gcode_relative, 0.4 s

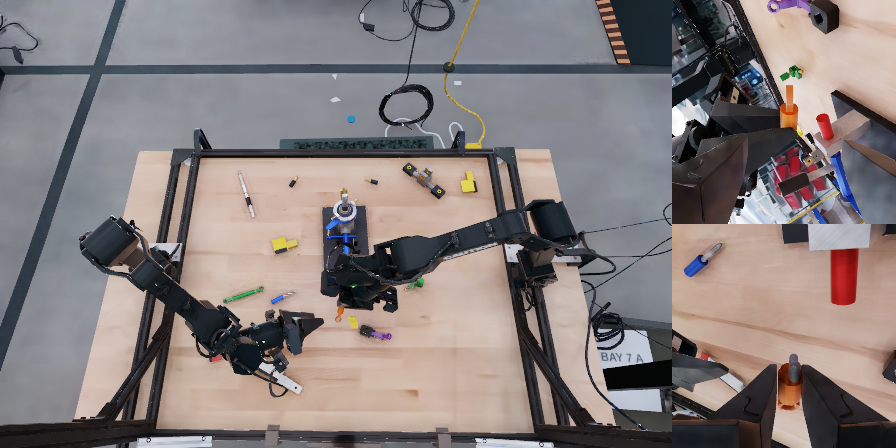R -92 -1 101, -18 49 -85, -12 -87 -47, 13. L -128 66 110, 36 -88 -30, 37 43 -82, 50. Camera -300 -2 1023, 40 2 -92, 1 -100 -2

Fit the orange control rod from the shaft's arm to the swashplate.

T1 G91 G1 X0.0 Y0.0 Z0.0 A0.0 B0.0 C0.0 S0.0
T2 G91 G1 X4.6 Y-15.6 Z-5.0 A-0.5 B0.5 C0.6 S29.9
